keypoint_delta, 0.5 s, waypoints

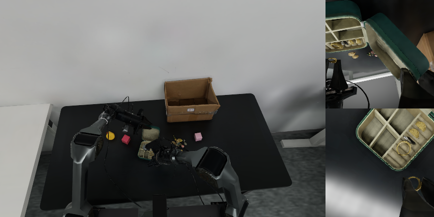R -12 1002 346, -12 96 25, 87 -2 49, 20. L -65 940 508, 78 62 -2, 16 -18 97, 18. Camera 1050, 1 83 55, 100 -1 0

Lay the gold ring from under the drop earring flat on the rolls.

R458498496522488553522488523 L500500500499501496501499504
